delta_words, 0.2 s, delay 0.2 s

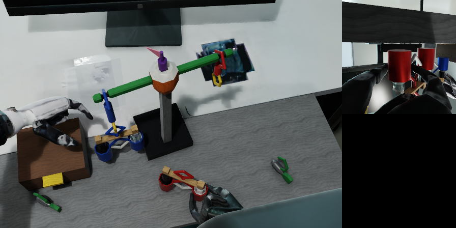R 69 832 248, -45 26 85, -88 1 -47, 33, tips 3 85 174, 5 142 186, -7 91 119, -27 92 121, -46 95 119. L -196 726 354, 67 69 -28, 39 -1 92, 58, tips 13 93 166, 16 172 169, 22 103 108, 41 105 108, 58 110 104. Camera 868, 0 88 48, 100 0 0

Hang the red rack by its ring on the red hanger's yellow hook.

R right 30 up 19 away 35 tipaway 3 cw 1 tipleft 3 close 11t500500500 L open 6t500501500i500500500
